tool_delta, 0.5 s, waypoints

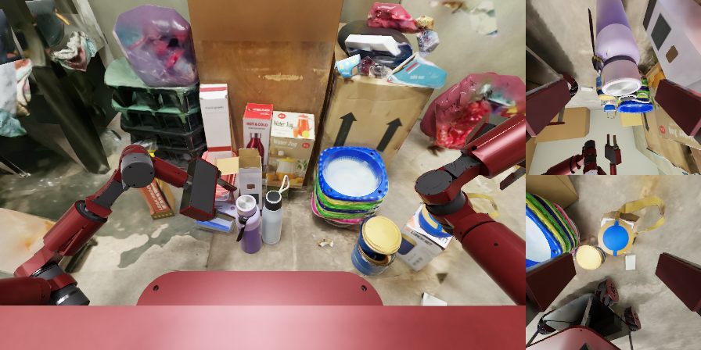R 554 475 404, 0 100 0, 84 0 -55, 85. L -92 618 416, 67 74 8, -2 -8 100, 92. Base. Camera 928, 0 76 65, 100 -1 0

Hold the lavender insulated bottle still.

R500500500500500500499 L520494522492476489500 B500500500
